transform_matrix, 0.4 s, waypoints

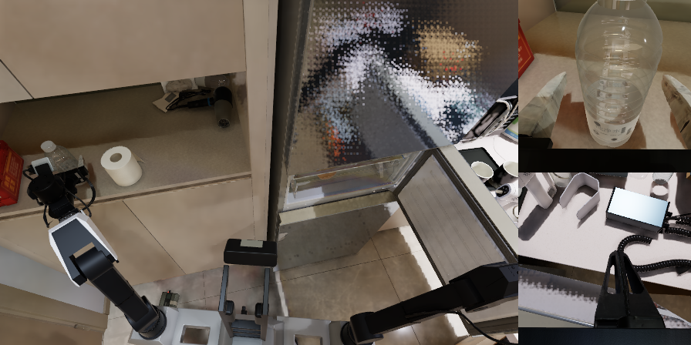R 160 -817 318, 34 -66 -68, -89 -45 -1, 0. L 376 613 361, 88 46 -11, 46 -89 0, 97. Camera -94 -30 1048, 57 4 -82, 6 -100 -1
right matrix: 0.303 -0.891 0.339 0.160 -0.604 -0.454 -0.655 -0.817 0.738 -0.006 -0.675 0.318; gripper: 0.000
left matrix: 0.101 0.464 0.880 0.376 0.050 -0.886 0.462 0.613 0.994 -0.003 -0.112 0.361; gripper: 0.097

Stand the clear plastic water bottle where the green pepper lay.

right matrix: 0.306 -0.890 0.337 0.161 -0.609 -0.455 -0.649 -0.818 0.732 -0.007 -0.682 0.313
left matrix: 0.099 0.462 0.881 0.385 0.041 -0.887 0.460 0.617 0.994 -0.009 -0.107 0.360; gripper: 0.096
